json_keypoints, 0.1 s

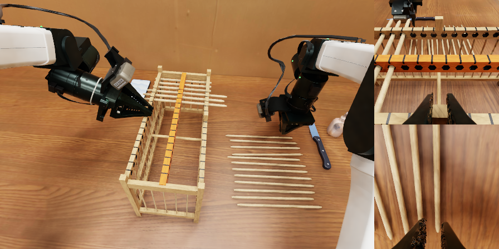R 442 -297 50, 1 -1 -100, 100 4 0, 15. L 351 80 187, -3 -91 -41, -100 4 0, 12. Camera 23 -31 523, 66 3 -75, 7 -100 2
{"right": {"points": [441.8, -296.0, 170.0, 425.2, -297.7, 49.9, 459.7, -296.2, 50.1]}, "left": {"points": [355.1, 189.0, 235.9, 334.9, 80.1, 186.9, 366.9, 78.9, 186.9]}}

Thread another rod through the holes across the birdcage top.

{"right": {"points": [444.8, -313.6, 163.1, 429.5, -315.5, 42.8, 463.6, -314.5, 43.3]}, "left": {"points": [357.8, 189.0, 230.6, 342.1, 80.7, 180.4, 362.0, 79.8, 180.1]}}
